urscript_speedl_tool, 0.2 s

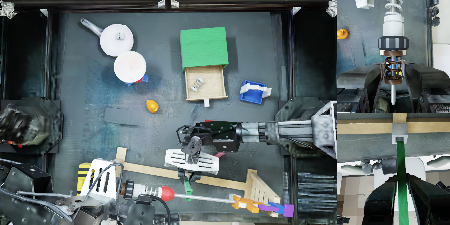R 38 746 -160, -11 74 -66, 99 0 -16, 12. L -136 547 -133, 13 99 -3, -16 -1 -99, 20. Camera 846, -2 100 7, 100 2 0

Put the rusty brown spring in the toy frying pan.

speedl(in_tool([0.010, -0.007, 0.013, 0.01, 0.04, 0.05]), a=5) # right
rq_move(255) # right
speedl(in_tool([0.000, 0.000, 0.000, 0.00, 0.00, 0.00]), a=5) # left
rq_move(255) # left
